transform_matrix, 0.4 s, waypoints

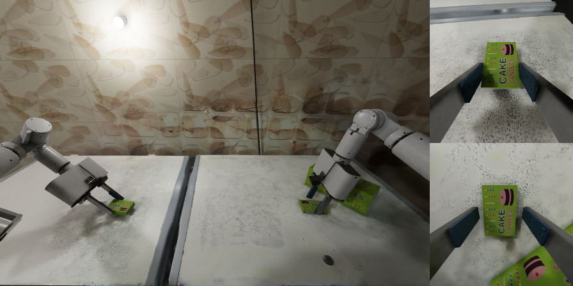R 542 -346 26, 2 21 -98, 100 -8 0, 67. L 535 356 30, -11 -71 -69, -99 14 1, 51. Base. Camera 50 1 504, 90 0 -44, 0 -100 -1
right matrix: 0.074 0.997 0.016 0.542 0.974 -0.076 0.214 -0.346 0.215 0.000 -0.977 0.026; gripper: 0.067
left matrix: -0.094 -0.990 -0.107 0.535 -0.686 0.142 -0.714 0.356 0.722 0.007 -0.692 0.030; gripper: 0.051
base: 0.000 0.000 0.000

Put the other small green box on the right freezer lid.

right matrix: 0.073 0.997 0.016 0.542 0.974 -0.074 0.214 -0.346 0.214 0.000 -0.977 0.016; gripper: 0.060
left matrix: -0.092 -0.990 -0.105 0.537 -0.685 0.140 -0.715 0.358 0.723 0.006 -0.691 0.020; gripper: 0.072
